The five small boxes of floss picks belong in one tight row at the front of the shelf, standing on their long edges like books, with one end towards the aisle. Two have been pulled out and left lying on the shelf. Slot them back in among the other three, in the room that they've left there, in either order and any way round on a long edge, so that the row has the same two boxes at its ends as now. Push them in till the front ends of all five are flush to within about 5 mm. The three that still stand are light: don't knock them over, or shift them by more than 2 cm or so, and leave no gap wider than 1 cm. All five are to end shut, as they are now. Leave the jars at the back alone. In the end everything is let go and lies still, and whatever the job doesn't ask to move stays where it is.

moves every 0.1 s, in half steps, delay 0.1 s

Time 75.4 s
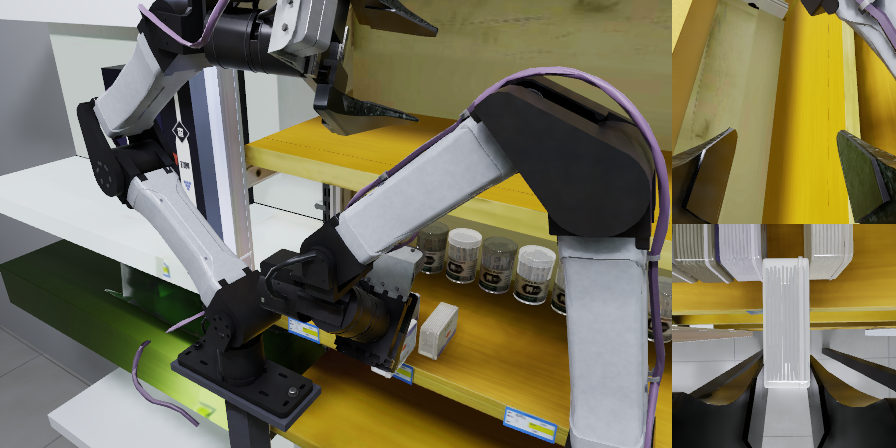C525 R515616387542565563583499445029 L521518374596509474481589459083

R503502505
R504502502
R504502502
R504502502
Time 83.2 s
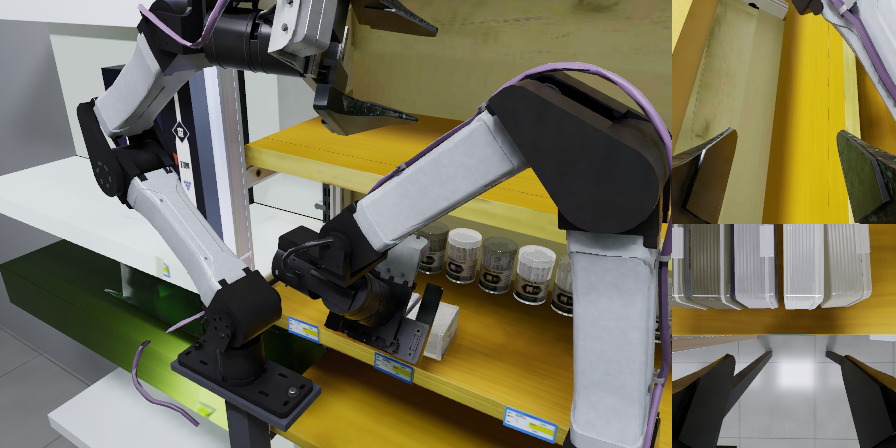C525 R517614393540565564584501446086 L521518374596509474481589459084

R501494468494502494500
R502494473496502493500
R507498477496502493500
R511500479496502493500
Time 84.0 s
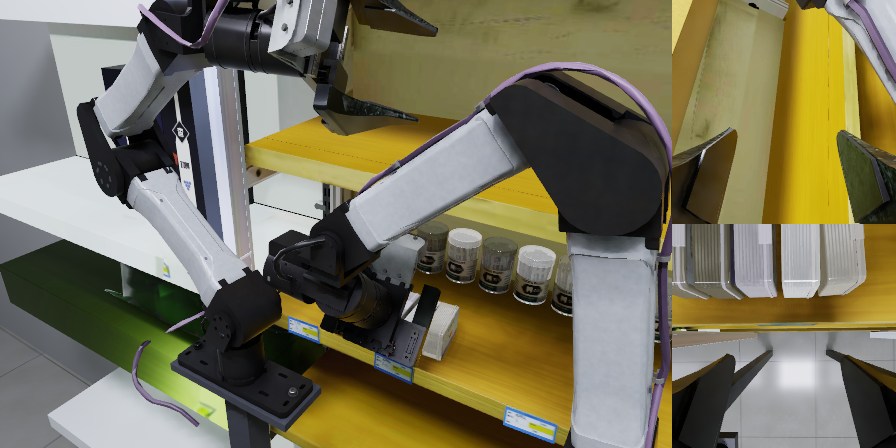C525 R516613390541565564584501445086 L521518374596509474481589459084

R507502489497500495500
R505502492
R501502497
hold
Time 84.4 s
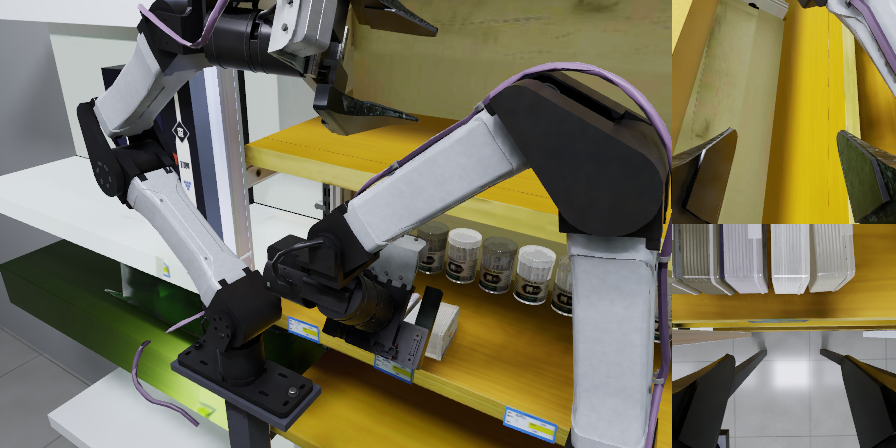C525 R517613389542565563584498445086 L521518374596509474481589459084

hold
hold
hold
hold
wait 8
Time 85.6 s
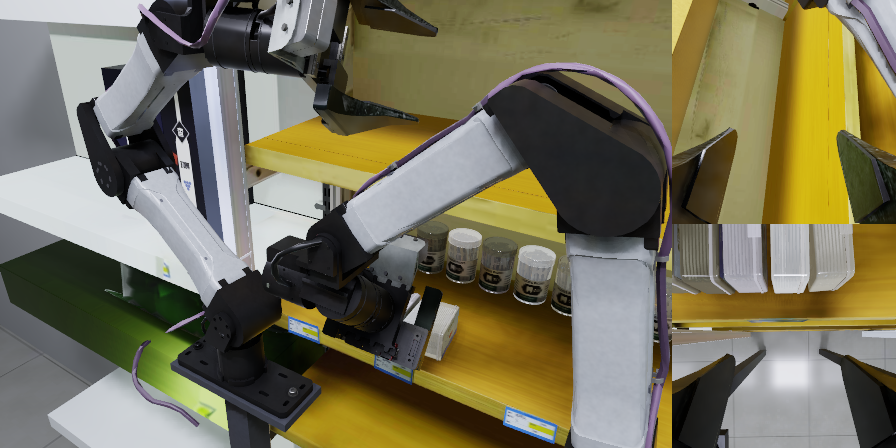C525 R517613389543565563584498445086 L521518374596509474481589459084

done
